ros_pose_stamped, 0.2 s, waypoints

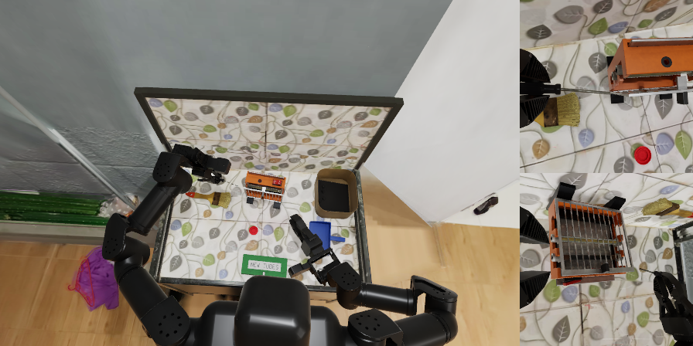R 408 -88 150, 84 53 -11, 14 -2 99, 29. L 549 222 190, 9 -27 -96, -96 23 -16, 13. Camera 51 26 1262, 44 2 -90, 5 -100 0
right_pose: {position: {x: 0.4080, y: -0.0878, z: 0.1500}, orientation: {x: 0.390, y: 0.635, z: 0.598, w: 0.294}}
right_gripper: {position: 0.0293}
left_pose: {position: {x: 0.5492, y: 0.2224, z: 0.1902}, orientation: {x: 0.604, y: -0.784, z: 0.137, w: 0.047}}
left_gripper: {position: 0.0135}

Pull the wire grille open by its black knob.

right_pose: {position: {x: 0.4081, y: -0.0878, z: 0.1499}, orientation: {x: 0.390, y: 0.635, z: 0.598, w: 0.294}}
right_gripper: {position: 0.0297}
left_pose: {position: {x: 0.5570, y: 0.2289, z: 0.1849}, orientation: {x: 0.642, y: -0.749, z: 0.115, w: 0.117}}
left_gripper: {position: 0.0000}
